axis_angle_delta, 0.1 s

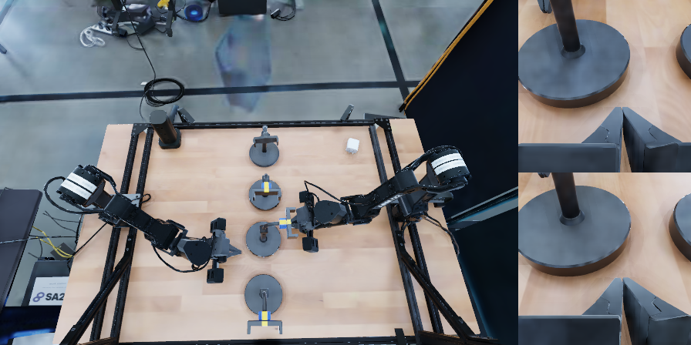R -33 -78 25, 1 82 -57, 100 -1 0, 0. L -119 87 27, -1 -82 -57, -100 1 0, 0. Camera -261 18 923, 42 0 -91, -2 -100 0

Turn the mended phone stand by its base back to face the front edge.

right position: 0.3 1.0 -0.3; rotation: 0.34 -0.48 -0.81 0.3
left position: -0.4 -0.9 -0.4; rotation: -0.33 -0.91 0.25 0.3
